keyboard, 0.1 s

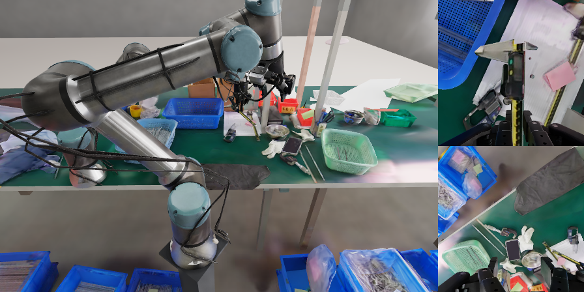R 178 292 730, 27 88 40, -82 -1 57, 60. L 114 566 1209, 0 100 0, 92 0 38, 17. Camera 706, 0 56 83, 100 0 0

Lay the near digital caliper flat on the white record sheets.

L> d2 f2 w11 e3 x17
